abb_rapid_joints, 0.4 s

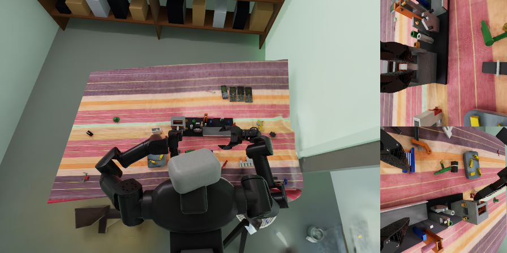R joints 12 -29 -3 -118 13 21 81, 337 -177 118, 13 71 -69, 98 -18 0, 92. L joints -36 42 -62 -120 -76 -26 -79, 410 81 120, 51 -5 -86, 7 100 -2, 12. Camera 66 0 1286, 30 0 -96, -5 -100 -2
T_ROB_R: MoveAbsJ [11.8,-29.3,-3.4,-118.0,13.0,21.0,81.2], vmax, fine, tool0;
T_ROB_R: g_MoveTo 92.4;
T_ROB_L: MoveAbsJ [-35.6,42.4,-61.7,-120.4,-76.0,-25.5,-78.5], vmax, fine, tool0;
T_ROB_L: g_MoveTo 12.2;

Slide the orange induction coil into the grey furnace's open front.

T_ROB_L: MoveAbsJ [-36.5,42.0,-61.4,-119.2,-75.8,-25.9,-77.9], vmax, fine, tool0;
T_ROB_L: g_MoveTo 0.0;
